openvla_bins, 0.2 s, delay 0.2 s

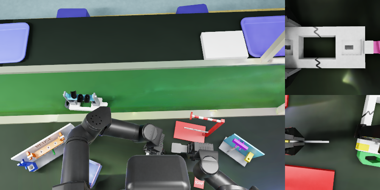R 250 309 1190, -6 32 95, 10 -94 32, 5. L 64 316 1223, 0 46 89, -96 -25 13, 80. Camera 1252, -2 -38 -92

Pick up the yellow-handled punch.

128 128 127 128 128 128 0 128 128 128 128 128 128 92
